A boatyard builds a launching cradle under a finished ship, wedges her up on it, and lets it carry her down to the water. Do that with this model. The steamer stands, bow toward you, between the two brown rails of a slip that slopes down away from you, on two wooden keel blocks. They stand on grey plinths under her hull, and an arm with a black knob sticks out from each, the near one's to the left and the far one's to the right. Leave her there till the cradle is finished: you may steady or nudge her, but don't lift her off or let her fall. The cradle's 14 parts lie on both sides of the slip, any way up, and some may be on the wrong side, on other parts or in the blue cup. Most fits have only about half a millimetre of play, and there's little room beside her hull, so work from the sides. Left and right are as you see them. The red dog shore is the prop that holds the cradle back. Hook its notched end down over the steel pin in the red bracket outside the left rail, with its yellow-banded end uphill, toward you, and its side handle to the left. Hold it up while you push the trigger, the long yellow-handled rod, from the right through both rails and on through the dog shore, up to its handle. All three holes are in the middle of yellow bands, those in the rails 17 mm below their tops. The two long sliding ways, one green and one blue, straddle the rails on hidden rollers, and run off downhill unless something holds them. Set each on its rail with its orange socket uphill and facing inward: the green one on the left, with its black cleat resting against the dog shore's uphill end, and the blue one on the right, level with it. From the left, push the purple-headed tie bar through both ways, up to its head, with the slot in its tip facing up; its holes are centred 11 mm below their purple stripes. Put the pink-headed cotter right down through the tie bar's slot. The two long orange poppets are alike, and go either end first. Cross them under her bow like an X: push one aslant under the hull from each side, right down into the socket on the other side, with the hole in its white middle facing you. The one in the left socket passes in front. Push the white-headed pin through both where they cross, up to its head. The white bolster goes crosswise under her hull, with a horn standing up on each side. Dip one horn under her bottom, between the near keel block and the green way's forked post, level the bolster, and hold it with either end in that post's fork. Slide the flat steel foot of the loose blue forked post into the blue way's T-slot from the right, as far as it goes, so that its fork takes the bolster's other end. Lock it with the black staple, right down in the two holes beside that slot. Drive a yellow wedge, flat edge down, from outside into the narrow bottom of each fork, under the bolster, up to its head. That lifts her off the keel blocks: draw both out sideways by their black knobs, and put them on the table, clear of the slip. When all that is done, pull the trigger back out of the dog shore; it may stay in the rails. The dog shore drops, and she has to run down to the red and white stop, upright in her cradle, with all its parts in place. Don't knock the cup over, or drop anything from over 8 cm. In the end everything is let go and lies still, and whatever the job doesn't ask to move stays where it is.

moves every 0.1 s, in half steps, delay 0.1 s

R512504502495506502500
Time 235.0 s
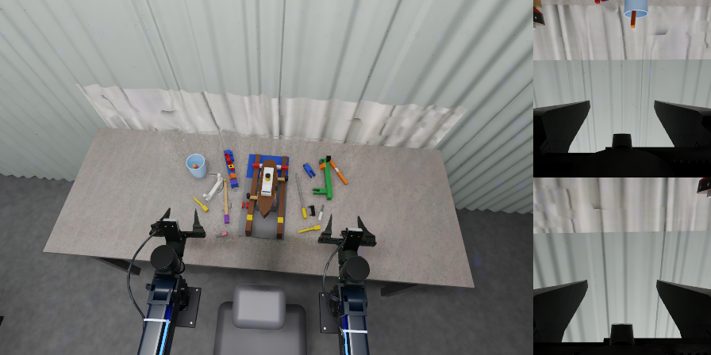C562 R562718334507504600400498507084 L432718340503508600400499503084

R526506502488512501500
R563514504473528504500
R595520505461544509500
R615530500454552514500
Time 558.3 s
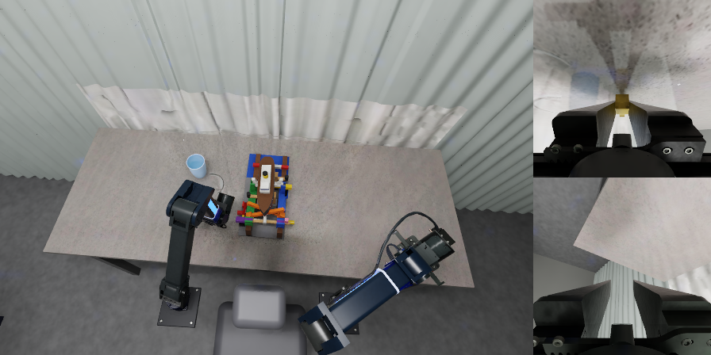C562 R614718303552580530449501586027 L432788370448571548430498428015

L494462511464530504490
L493466510450546505490
L488464505442556503490
L491454500441566500490
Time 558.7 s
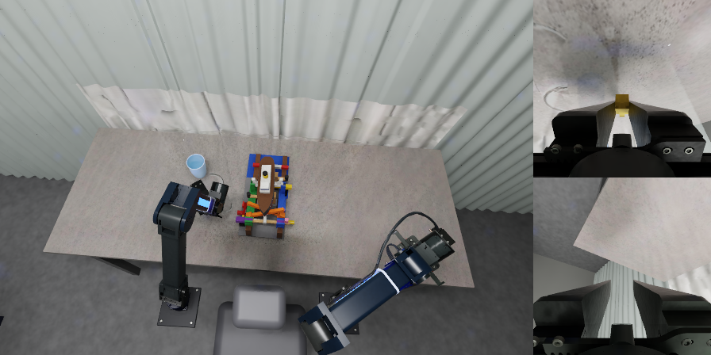C562 R614718303552580530449501586027 L431780373456580541418483445015

L492446494441570496490
L492436485447574490490
L495428479451576485490
L505428478458578480490
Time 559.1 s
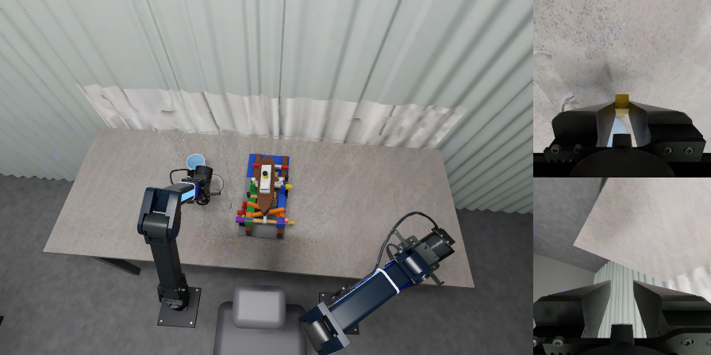C562 R614718303552580530449501586027 L428771374470591528405474483015

L513434480463580476490
L534464500470582471490
L550490520475582466490
L564512534481580463490
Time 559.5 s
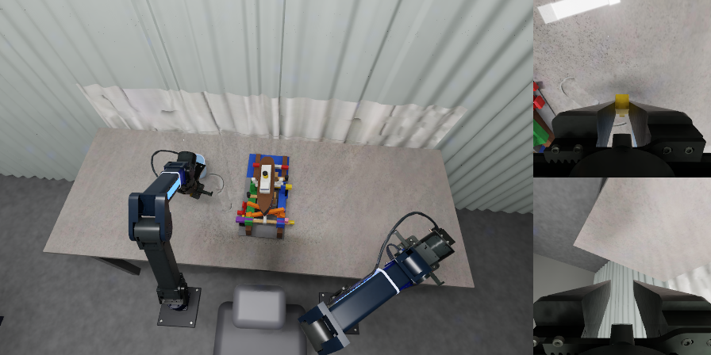C562 R614718303552580530449501586027 L429759373496599514408490538015

L565518535486580458490
L567518536492578455490
L570518535497578451490
L567516531503574447490
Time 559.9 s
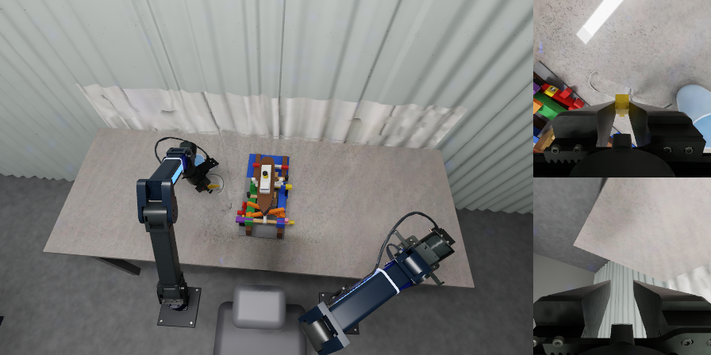C562 R614718303552580530449501586027 L438763380519598503432511572015

L566514529509572444490
L565510528515566442490
L561508526519562442490
L556506518520552445490
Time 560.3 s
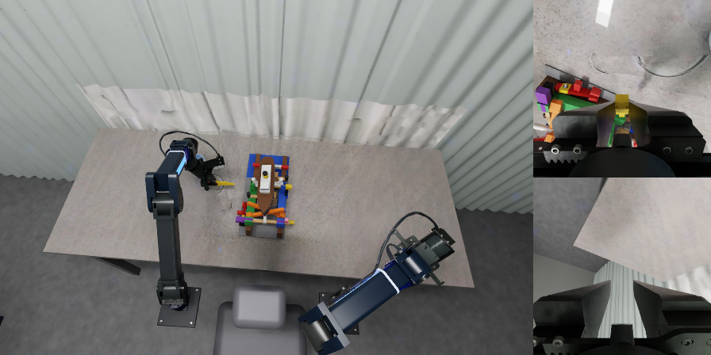C562 R614718303552580530449501586027 L449768389549587492479520596015

L552502512520542450490
L553500503514528462490
L553500499510516473490
L548498496504508484490
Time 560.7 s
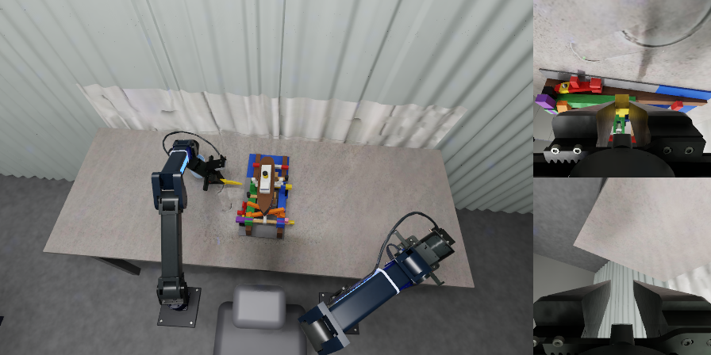C562 R614718303552580530449501586027 L456771391566575488506511599015

L540498497502504488490
L523496499498500490490
L513492500498498492490
L510490498498498492490
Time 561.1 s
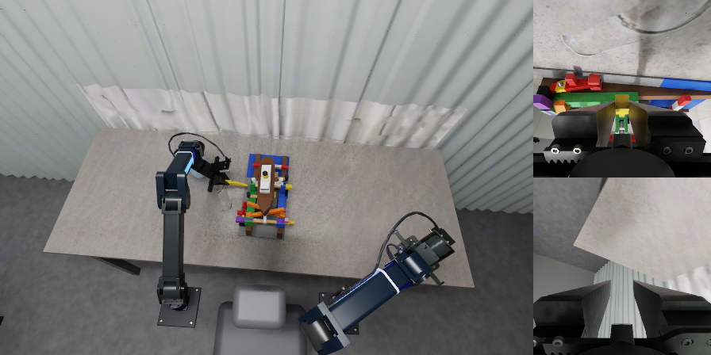C562 R614718303552580530449501586027 L461772391567573487510509599015

L511492497498498492490
L510490498498498492490
L509488500498498492490
L507490499498498495490
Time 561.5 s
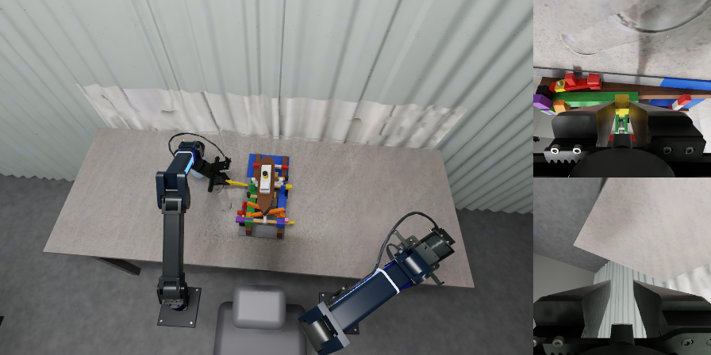C562 R614718303552580530449501586027 L461772391568572487509509599016

L505498496
hold
L501496503
L501494503
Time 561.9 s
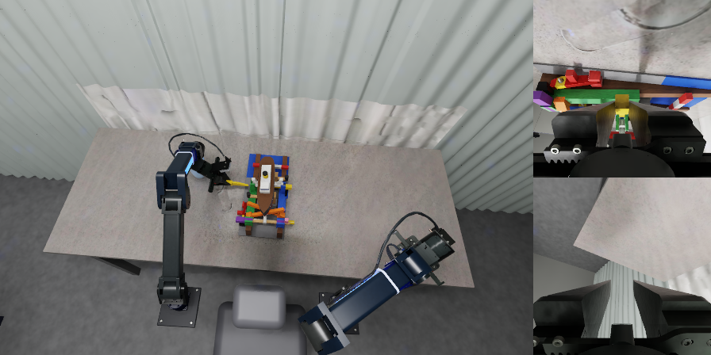C562 R614718303552580530449501586027 L462772390569571487509510599016

L501496503
hold
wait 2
L505498498
L511500497499502497490
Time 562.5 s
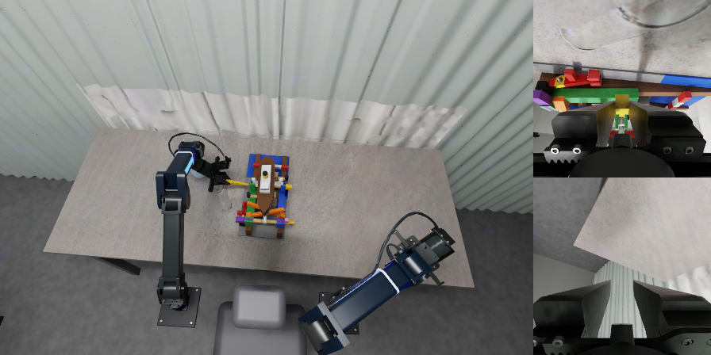C562 R614718303552580530449501586027 L462771391570571487509509599016

L515500497
L517502498
L512506495
L513506498
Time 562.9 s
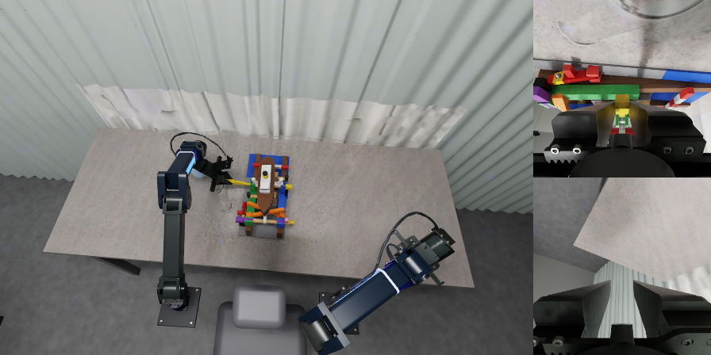C562 R614718303552580530449501586027 L465770391570570487510509599016

L513504498
L512502499
L507502499
hold
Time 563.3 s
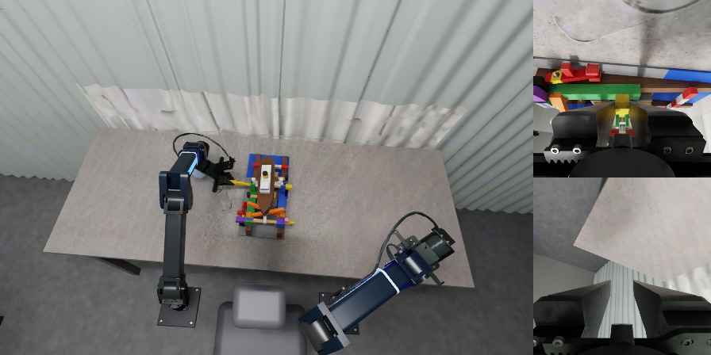C562 R614718303552580530449501586027 L467771390570570486510510599016

hold
hold
L503502499
L504504500
L516502500
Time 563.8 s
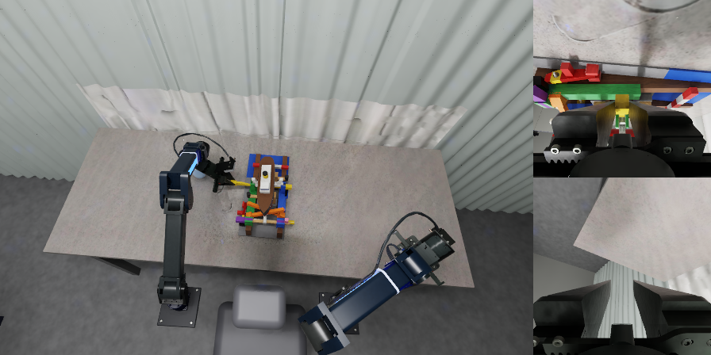C562 R614718303552580530449501586027 L467771390570570486510510599016

L526500498
L530500498
L530500498
L533500497
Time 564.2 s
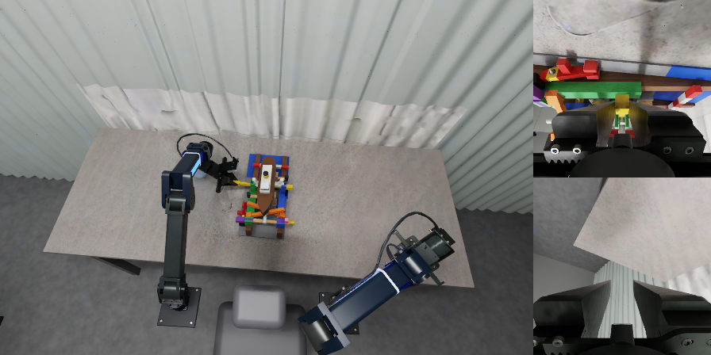C562 R614718303552580530449501586027 L470771390570570487509510599016

L540500497
L539500496
L533500497
L531500496
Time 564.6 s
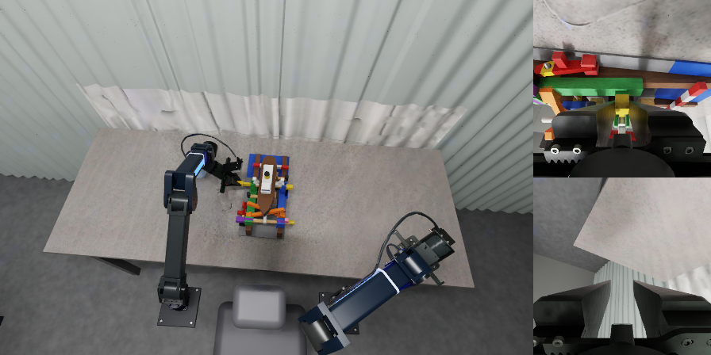C562 R614718303552580530449501586027 L474771389569571487508510599016

L533500497
L538500497
L538500497503504495490
L536500496503504495490
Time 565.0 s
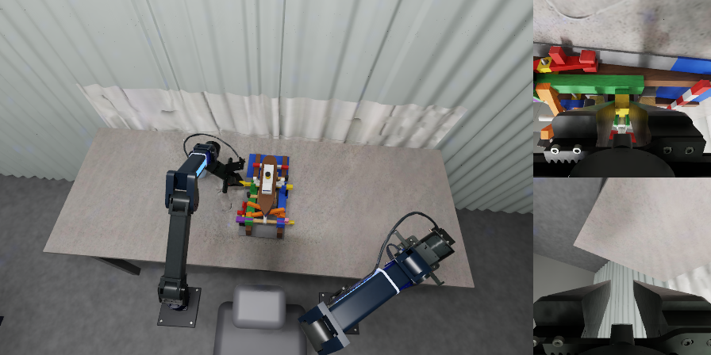C562 R614718303552580530449501586027 L476771389569571487508511599016

L536500496
L533500497
L538500497500504496490
L536500496
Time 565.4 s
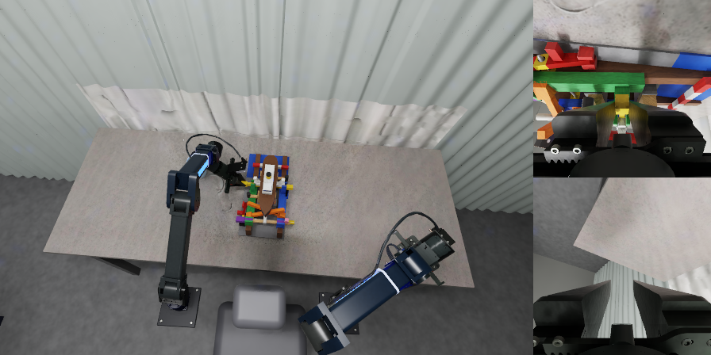C562 R614718303552580530449501586027 L478771389569571487508511599016

L531500496501502494490
L526500498501502494490
L524500497501502494490
L524500497501502494490
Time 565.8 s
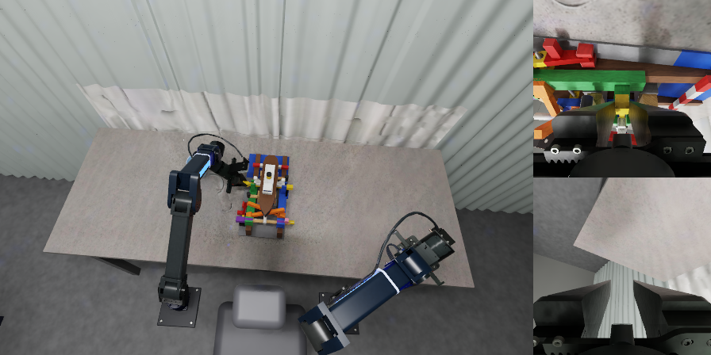C562 R614718303552580530449501586027 L479771389568572487508511599016

L524500497501504494490
L523500499501504494490
L522500498501504494490
L513498498
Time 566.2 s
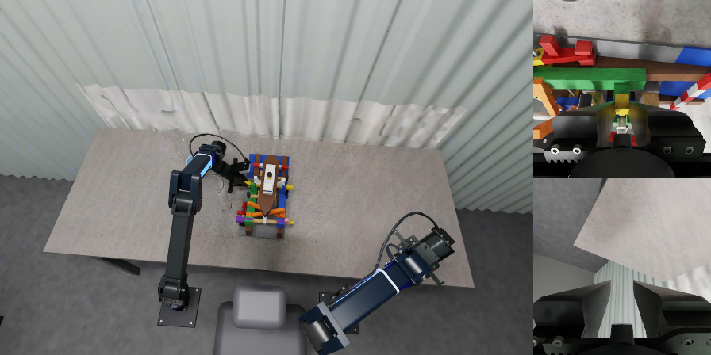C562 R614718303552580530449501586027 L481771389569571486509510599016

L505498498
L504498500
L504498500
L505498498
L505498498
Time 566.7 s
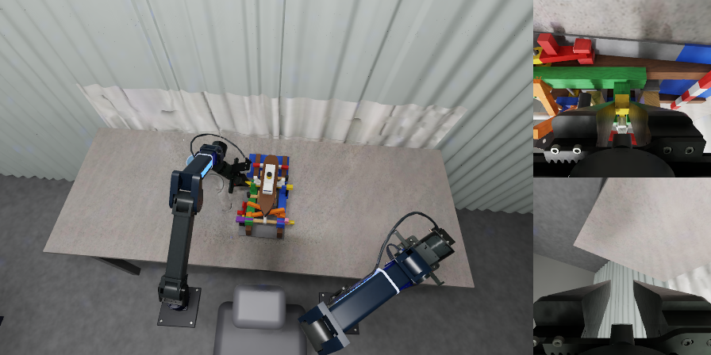C562 R614718303552580530449501586027 L482771389569571486509510599016

L504498500
L504498500
L505498498
L505498498
L504498500
L507498499
L510498498
L510498498
L510498498
L510498498
L510498498
L510498498
L510498498
L510498498
L510498498
L510498498
L510498498
L510498498
L510498498
L510498498
L504498500501500498514
L500498500501500498507
hold
L495500497
L495500497
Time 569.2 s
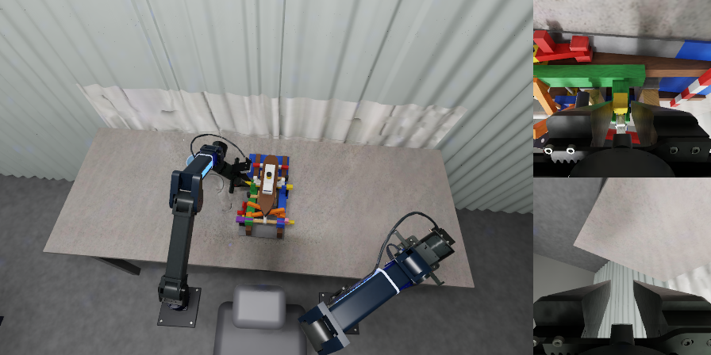C562 R614718303552580530449501586027 L483771389571570487509509599022

L495500497
L495500497
L495500497
L495500497
L496500498
L496500500
L496500500
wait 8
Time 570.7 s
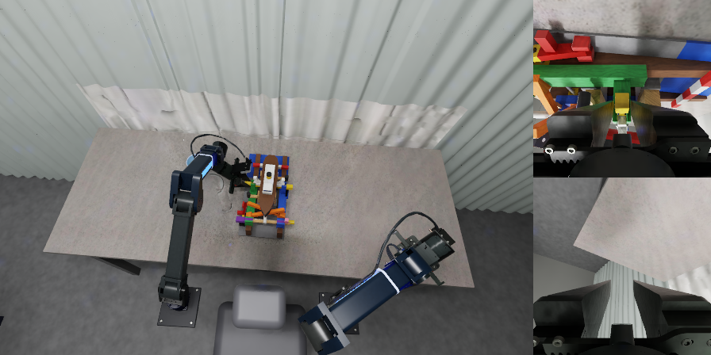C562 R614718303552580530449501586027 L483771389570570486510510599022

hold
R501496512504500505511 L491494504
R501490523507500508511 L484488505
R502480560513502518506 L471476507498496504500
R500474589517502527500 L460468511496494503500
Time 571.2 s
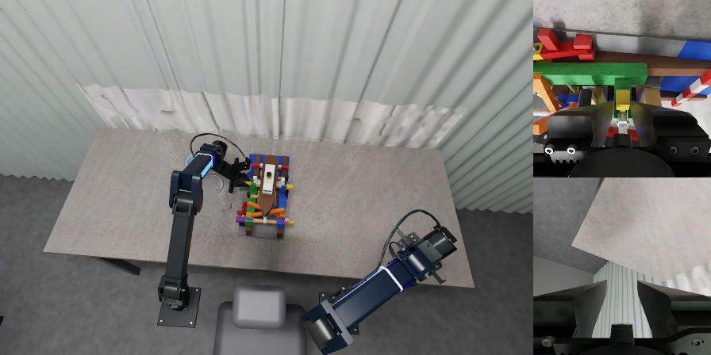C562 R615716306550581531449498586037 L482770389570570485510511599022

R495478611520504535500 L463472510486482506500
R489482619518506539500 L468484508475468509500
R481490621514508542500 L479494505464456512518
R475496620511508542500 L488500505458448514518
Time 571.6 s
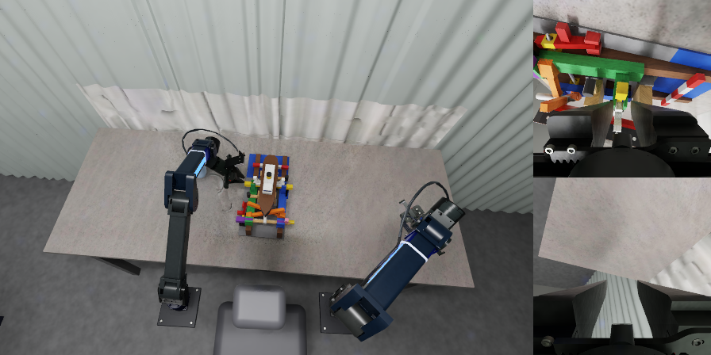C562 R615712327532586539452479585037 L477764390570570487496521598025

R466504615507508542500 L489500508456442515511
R461508615504508543500 L487500511453438516500
R452518611501510541500 L487498511451434515500
R444524609497510539500 L487500511450430514500
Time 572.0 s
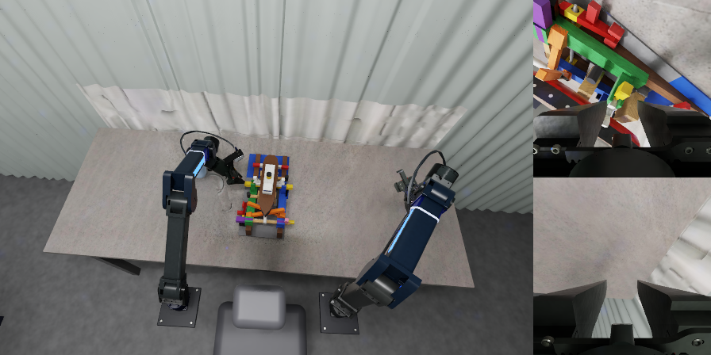C562 R609713351511590543462464585037 L476764390568572490462547580039

R437530602493510539500 L486498513450428512500
R432534598491510538500 L485498515451428510500
R425540589487512536500 L485498515451426510500
R423544586484512534500 L485498515451426510500
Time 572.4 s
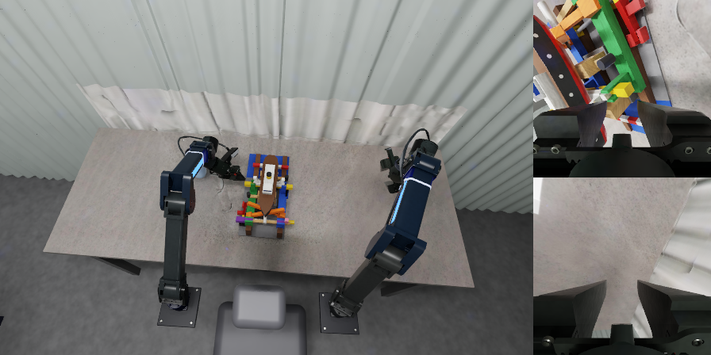C562 R598718371493591540475460588037 L475763391567574495432563538039

R416550577483510532500 L484498517452426509500
R411554570481510531500 L484498517453426507500
R406558561478512529500 L483498516453424507500
R405560556476512528500 L482498517454424505500
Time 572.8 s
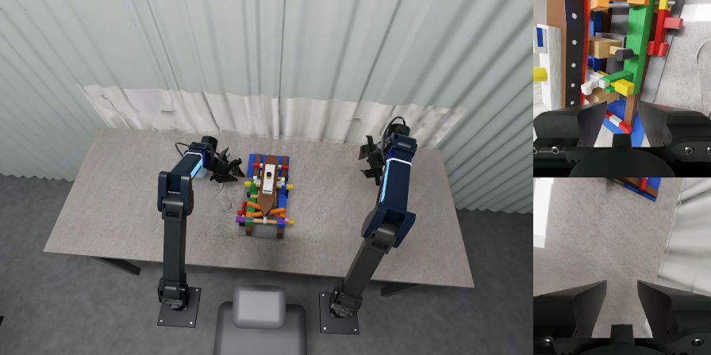C562 R583726387478592533487464592037 L474762391565576500425564485039

R400564547474510527500 L484496517454424505500
R398566539473510524500 L486498513454424505500
R396568529472510523500 L496500498452424509500
R395570523471512521500 L507500488451426510500
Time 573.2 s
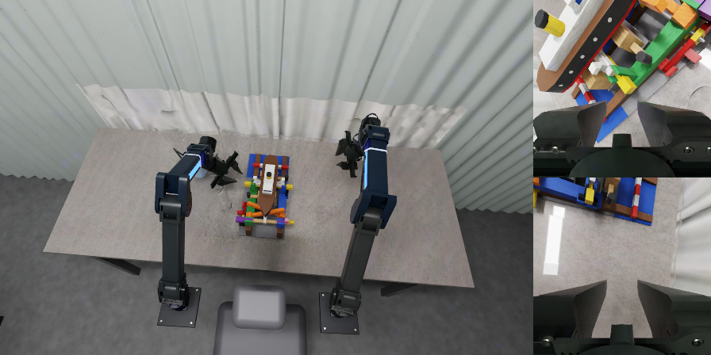C562 R564737398465591523497474597037 L472761391562578505442550436039

R393574513469512520500 L514502478451428510500
R392574506468510517500 L514504474451426510500
R393574497466510516500 L511506472452424513500
R395574489466510513500 L509504471454424514500
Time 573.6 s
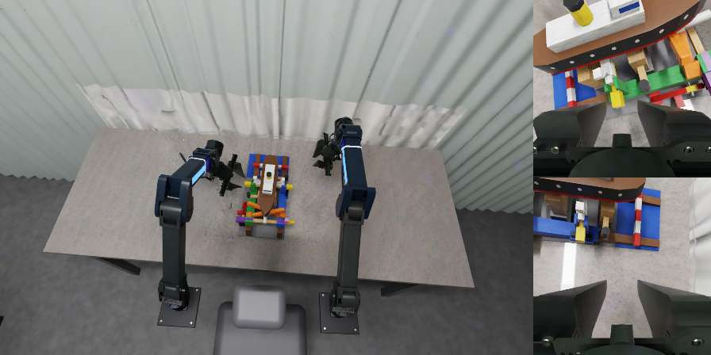C562 R544749403456589513504488599037 L476760385556583504474522406039

R408570481467510512500 L507504474459428512500
R417566476468508508500 L502506474464430512500
R440558477477506506500 L500516484474444511500
R459554478480506503500 L500522491481456510500
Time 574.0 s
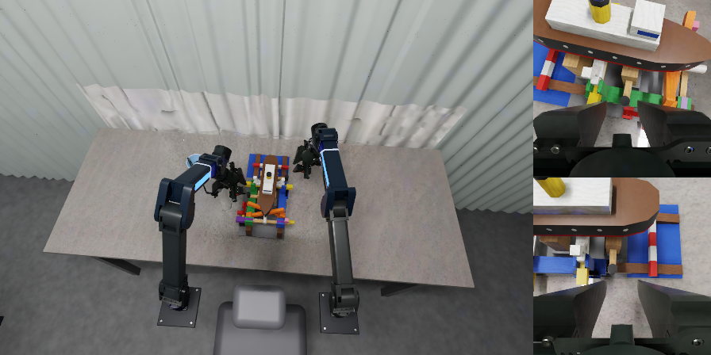C562 R526760401451587501507503600037 L480760377550586503514495401039

R484540487488504501500 L496526503492474507500
R492524494494502499500 L496522507499486506500
R496520491494502499500 L492516511503494506500
R497516489494502499500 L491512509503496506500
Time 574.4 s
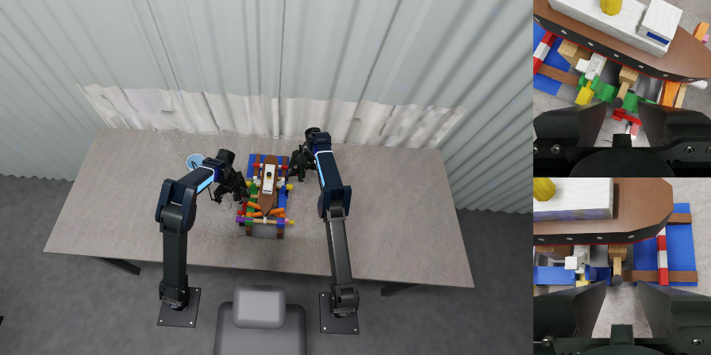C562 R523765400450586499509507599037 L481763376548587504527489404039

R498512490494500499500 L489512508502496505500
R499504493 L489510508502496505500
R501506489494500499500 L489510508502496505500
R500514484491500500500 L489510508502496505500
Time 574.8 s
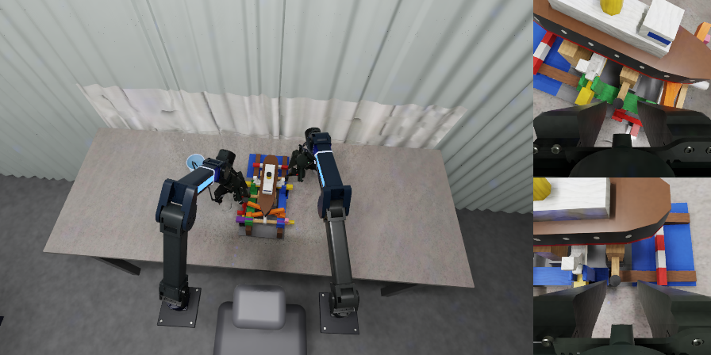C562 R523766401450586499510506599037 L481763376548587504528489404039

R499508488 L491508504
R500504496 L494504503
L496502503
hold
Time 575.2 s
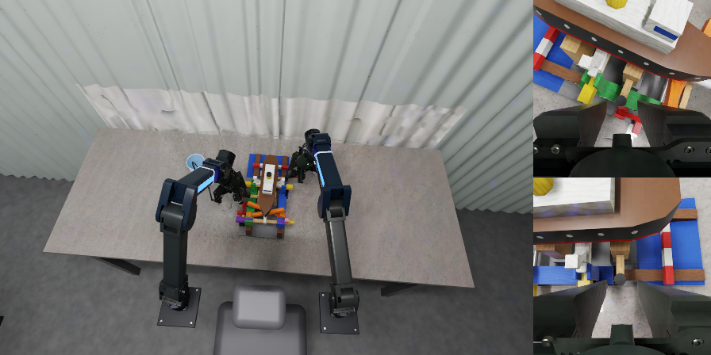C562 R523767399450586497510509599037 L480764376546588505529491405039

hold
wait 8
R498506499 L501506498
R496512498 L503512499
R494520499 L505522498
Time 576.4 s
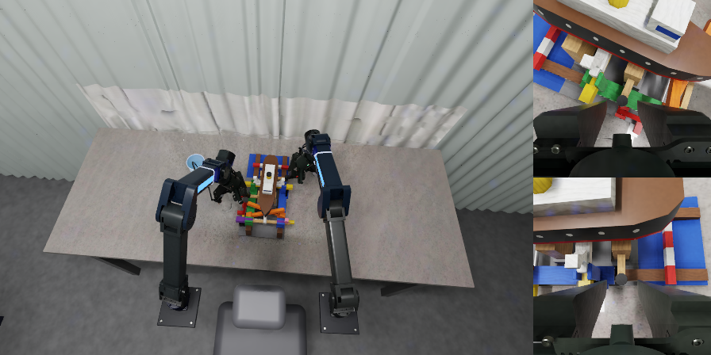C562 R523768399450586495510511599037 L480765377546588506529491405039

R492520502 L508530498
R492516507 L510528498
R492514507 L510522498
R494506506 L507514499
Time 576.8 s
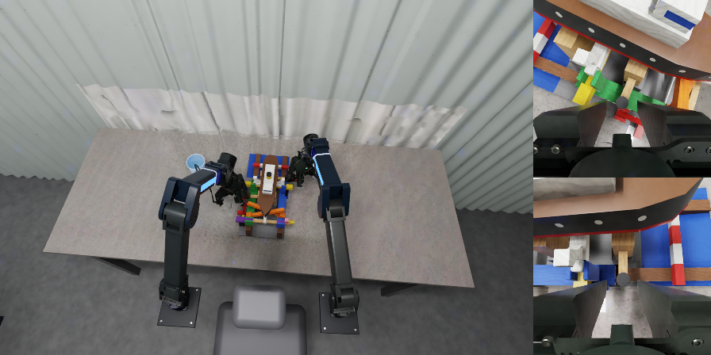C562 R522773398450586495510511599037 L481770376546588505530490405039

R496504503 L505508498
L504504497
R500496504 L504502497
R500492504503500499463 L502502496499502502460
